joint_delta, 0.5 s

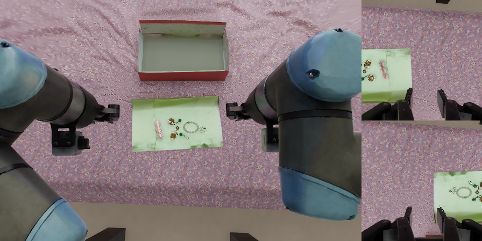R joints 90 -101 121 -119 -90 -3, 425 -172 169, 13 1 -99, -7 100 0, 41. L joints 52 -104 123 -117 -85 -41, 408 181 167, 14 0 -99, -6 100 -1, 40. Camera 260 -22 683, 28 2 -96, 4 -100 -1

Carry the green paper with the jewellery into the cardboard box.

R565654493431494554496 L489651508401450471497
